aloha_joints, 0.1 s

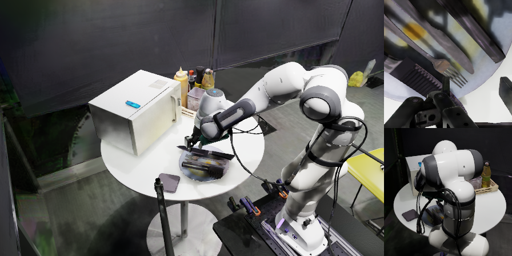R joints -8 -5 34 -144 9 152 20, 465 224 117, 18 15 -97, 0 99 15, 55. Camera -372 732 1031, 67 -39 -63, -50 -86 0
[-0.147, -0.082, 0.596, -2.509, 0.161, 2.657, 0.344, 0.63]

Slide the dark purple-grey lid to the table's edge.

[-0.146, 0.063, 0.643, -2.354, -0.040, 2.541, 0.774, 0.62]
